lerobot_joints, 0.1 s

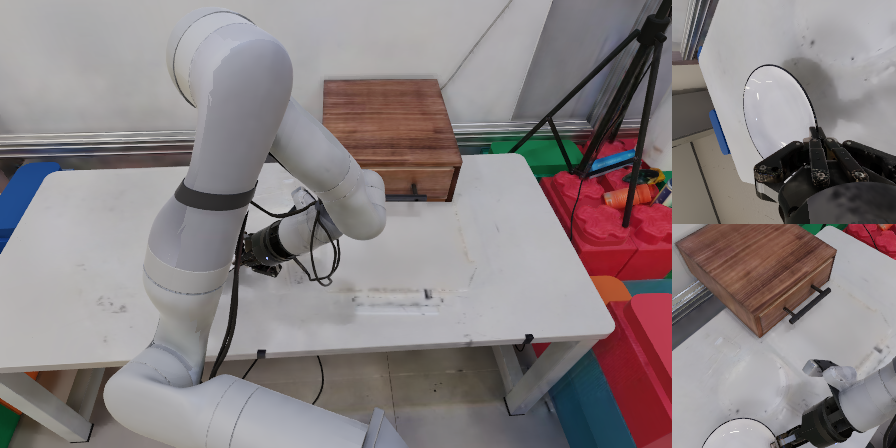R joints -107 -105 300 -121 -43 -68 60, 325 215 89, 1 70 -72, -4 -72 -70, 4. Camera -122 -175 829, 63 24 -74, 35 -94 0
{"j1.pos": -106.8, "j2.pos": -104.9, "j3.pos": 299.7, "j4.pos": -120.7, "j5.pos": -42.9, "j6.pos": -68.1, "j7.pos": 60.4, "grip.pos": 5}

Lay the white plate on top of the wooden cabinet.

{"j1.pos": -103.1, "j2.pos": -103.5, "j3.pos": 302.3, "j4.pos": -115.3, "j5.pos": -43.8, "j6.pos": -73.1, "j7.pos": 53.0, "grip.pos": 0}
